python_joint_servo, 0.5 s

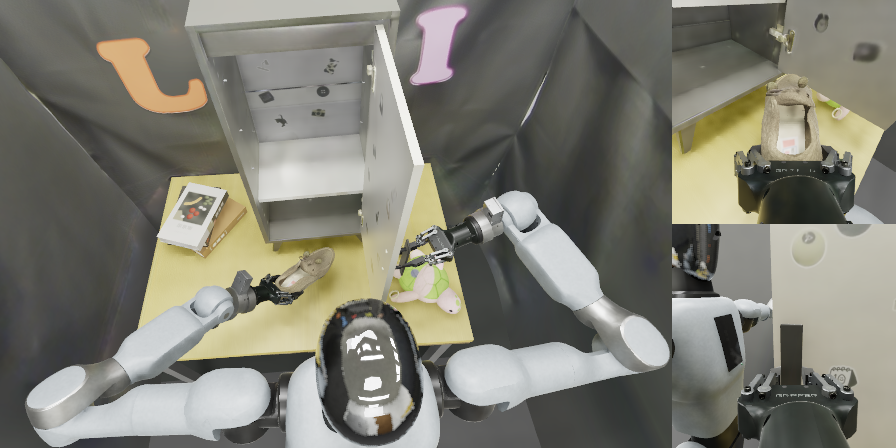R joints 1 10 -29 109 78 -12 -81, 286 -135 518, -25 95 -18, 97 25 0, 30. L joints 3 0 64 -125 -73 18 12, 381 153 200, 41 -65 -63, -76 -63 15, 79. Camera -96 38 1315, 53 -3 -85, -8 -100 -2
right.servo_j([0.013, 0.167, -0.498, 1.903, 1.366, -0.203, -1.415])
right.gripper.move(0.030)
left.servo_j([0.056, 0.006, 1.114, -2.189, -1.275, 0.319, 0.217])
left.gripper.move(0.079)

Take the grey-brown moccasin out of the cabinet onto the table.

right.servo_j([0.011, 0.162, -0.497, 1.897, 1.369, -0.200, -1.405])
right.gripper.move(0.000)
left.servo_j([0.199, -0.368, 1.001, -1.797, -0.731, 0.142, 0.724])
left.gripper.move(0.039)
